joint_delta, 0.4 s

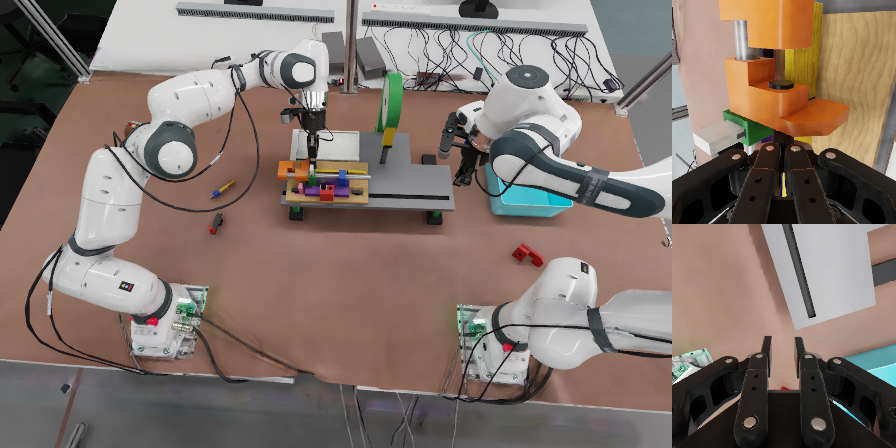R joints 67 -35 -32 -140 -19 109 -26, 344 -330 330, 1 0 -100, 96 -28 1, 22. L joints -13 56 -38 -58 2 77 -137, 450 86 196, -64 -2 -77, 77 4 -64, 1. Camera -163 -22 1113, 41 2 -91, 7 -100 1

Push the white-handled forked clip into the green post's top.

R500500500500500500500499 L524472497452493515511500
